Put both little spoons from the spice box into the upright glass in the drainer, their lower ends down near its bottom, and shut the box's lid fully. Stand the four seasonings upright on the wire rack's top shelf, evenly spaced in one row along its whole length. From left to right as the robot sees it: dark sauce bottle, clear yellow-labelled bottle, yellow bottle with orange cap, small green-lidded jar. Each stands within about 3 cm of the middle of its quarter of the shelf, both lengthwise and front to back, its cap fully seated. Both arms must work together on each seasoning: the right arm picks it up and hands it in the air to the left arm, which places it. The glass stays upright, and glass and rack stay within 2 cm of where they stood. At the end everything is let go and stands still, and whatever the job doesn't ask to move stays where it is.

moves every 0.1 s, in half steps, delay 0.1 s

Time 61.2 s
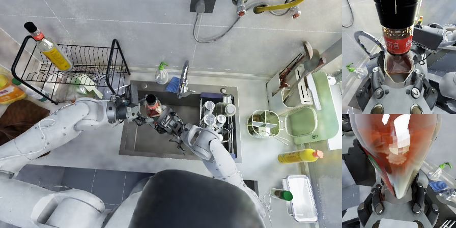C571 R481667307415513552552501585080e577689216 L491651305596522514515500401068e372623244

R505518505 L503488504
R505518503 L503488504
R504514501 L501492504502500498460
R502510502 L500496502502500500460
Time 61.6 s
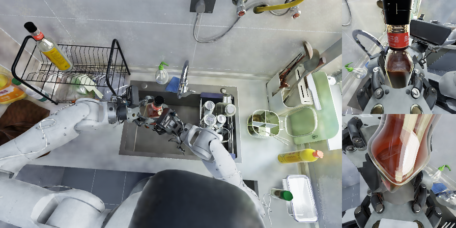C571 R481666307415512552552500585090e577689216 L491651304597522514514500401065e372623244

R502506502 L500496502500500500460
R511504496 L490498502
R522502490 L482496501500498500490
R528500487 L478494502
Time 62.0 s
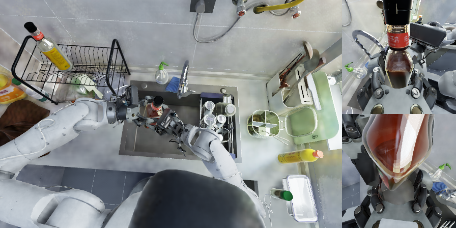C571 R482667306416514552552500585091e578690215 L490650304597522514514500401065e372625243

R528498485 L478492502
R525498481 L479494498502498500490
R525498483500502500500 L480496500
R525496483 L481496497500498498490
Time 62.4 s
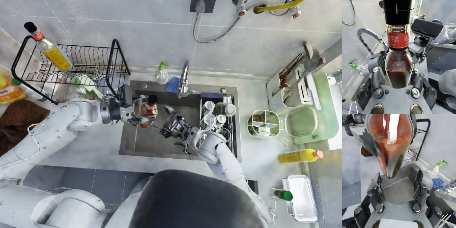C571 R488668304416514552553500585091e582690211 L486650305596522516516501401065e371634237

R525496483 L483496495
R526498487500502500500 L477496498500496500490
R526500489500504500500 L474494503500494500490
R528500489500506502500 L474490503500492500490
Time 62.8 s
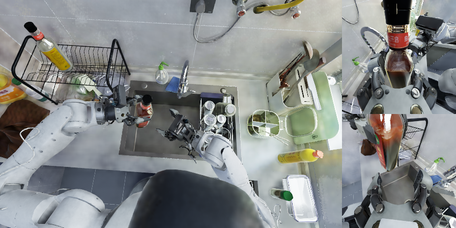C571 R493668301417514554554500584091e585690207 L481649305596522518518501402065e371639232

R528502489 L474492503500494500490
R526502487500504500500 L474492503500494500490
R526500489502506500500 L474492505500494500490
R526500489 L472492505500494500490
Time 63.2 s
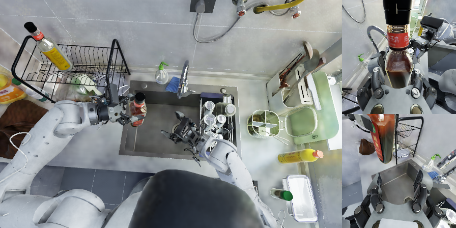C571 R498669299419514557557500582091e588690202 L476647306595522523523501403065e371644227

R528502489500506500500 L474492503500494500490
R519500490 L482496503
R517498491 L482498503500496500490
R523500494500504502500 L479498506498494500490
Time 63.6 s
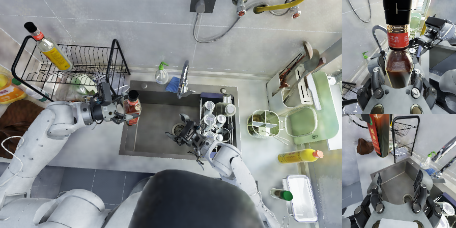C571 R503669297421514559560500580091e591690197 L471645307594521526527501404065e372646224

R529502492 L474498511498494500490
R527504491500504500500 L472496513500494500490
R527502493502504500500 L468498516500492500490
R527500493502504500500 L466500517498492500490
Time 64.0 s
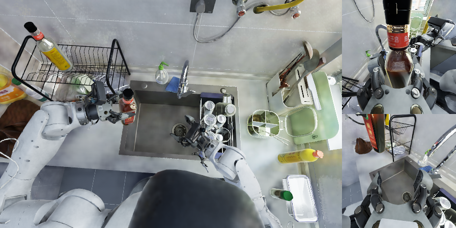C571 R508670296423514562562500578091e594689193 L467644309593521530530501405065e372647221

R529504492500504500500 L468500514498492500490
R527502491500504502500 L468498516500492500490
R517502493 L478500510
R517502493500502500500 L476500511498494500490
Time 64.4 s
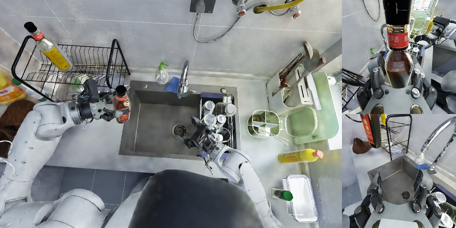C571 R514671295425514564565501576091e596687188 L461643311592521534534502406065e372649219

R523500494502504500500 L472500513498492500490
R527502493502504500500 L466498517498492500490
R527504493500504500500 L468498516498492500490
R527504493500504500500 L468498516500492500490
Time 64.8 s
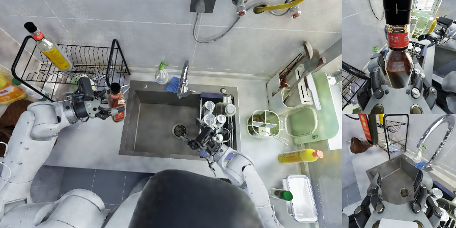C571 R518673294427514567567500574091e598686184 L456643313590522537538501408065e373649217

R527504491500504500500 L468500514500492500490
R527504491500504500500 L466500515498492500490
R525502491500504502500 L468498514498492498490
R517500495 L478500512
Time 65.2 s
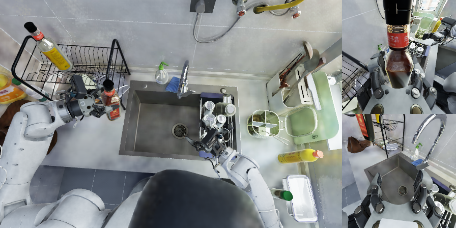C571 R524674293429514569570500572091e601684180 L451642315588521542543501409065e373650216

R517502493502502500493e513486485 L476500511500496500490
R521504494502504500493 L472498511500494500490
R527506493500504500495 L468496514498492500490
R527506493500504500500 L468498512498492500490
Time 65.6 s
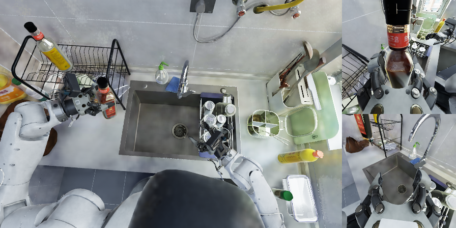C571 R528675292431514571572500570085e603682176 L446641317587521545545501411065e373650215

R527504491500504500500 L466498515498492500490
R525504491500504500500 L466498515498492500490
R525504491500504500500 L468496512500492500490
R525506491500504500500 L468496512500492500490
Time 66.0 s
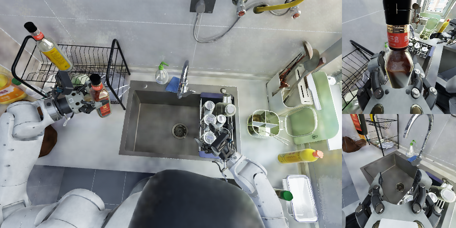C571 R534676291433514573574500567084e605679172 L441640319585521549550501413065e373650214

R517502493 L475500509498494500490
R517502493500504500500 L475498509498494500490
R521502492 L473496509500494500490
R525506491500506500500 L466494513500492500490
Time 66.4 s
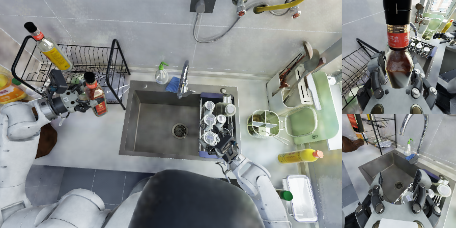C571 R539677290435514575576500565084e606677169 L436639320583521552553501415065e373650213

R525506491 L465496511498492500490
R525506491500504500500 L467494510498492500490
R527506491502506500500 L467494510500492500490
R527506491 L467494510500490500490
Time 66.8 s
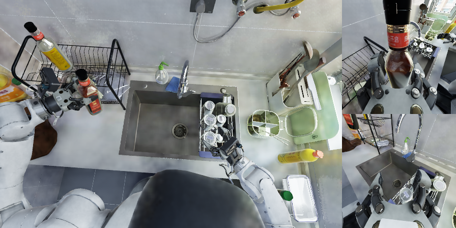C571 R544679289438514578578500562084e608674165 L431637322580522556557501418065e373650213

R525508491498506500500 L465496511498490498490
R517504495 L475498509498494498490
R515504491500504500500 L475496507500494500490
R521502490502504502500 L471494508500492500490e504512501
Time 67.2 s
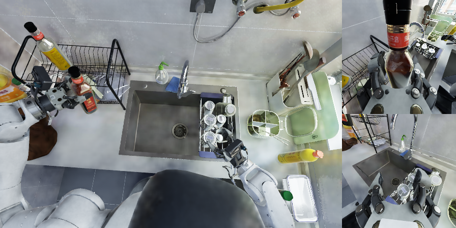C571 R549681287442514580581500559084e609671161 L426636323578521559561501420065e373650212

R524506489500506500500 L467492508500492500490e505514503
R526508489 L467490510500492498490
R524506487500506500500 L467488508500492500490
R524506489500506500500 L465490509500492500490
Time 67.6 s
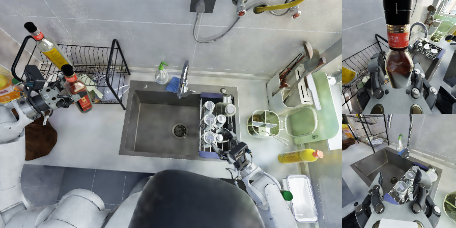C571 R554682286445514582583500556084e609668157 L421635324575522563564501423065e374652212

R524506487500506500500 L467490508500492500490
R524504489500506500500 L467492508498490500490
R515504491 L477494506498492498490e506516509
R515502491500504500500 L475494507500494498490e506520511
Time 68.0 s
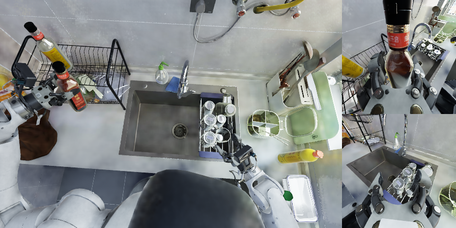C571 R559683284448515584585500552084e609666153 L415633325571522567568501427065e374652212

R521502490500506500500 L473490509502494498490
R524504487500506500500 L469490510500492500490
R524504487500506500500 L469490508498492500490
R524504485500506502500 L467488510500492500490
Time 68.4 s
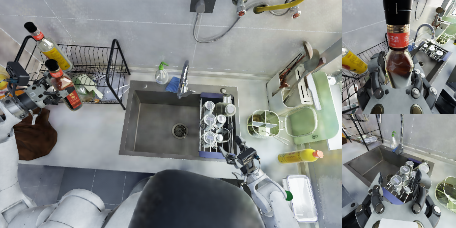C571 R564684282452515586587500549084e608664150 L410631326568522570571501430065e375654213

R524504485500506502500 L469490510500492500490e505512515
R524506487500506500500 L467490510500492500490e507516517
R524504487500508500500 L469486510500492498490
R517502491 L477494506500494498490
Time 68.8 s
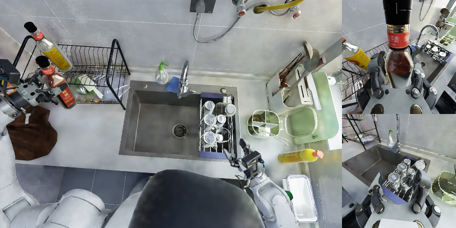C571 R569686279456515588589500545084e606662146 L404629328565522573575501433065e375656215

R517502491500504502500 L479492508500494500490
R520500488500506500500 L474490511500494500490
R526504487500508500500 L468488512500492500490e504510522
R524502485500506502500 L468490512500492500490e506514523
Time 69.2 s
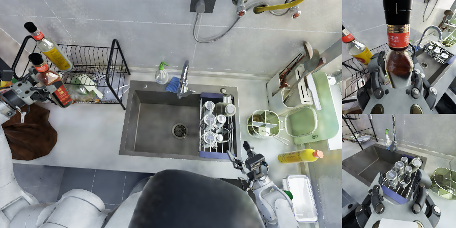C571 R573687277459516590591500541084e604662143 L400628329562522575577501437065e375655216

R524502485500506502500 L472488513502492500490
R526504487500508500500 L470490514500492500490
R526504487500508500500 L470490512498492500490
R526504485498508500500 L470488512500492500490
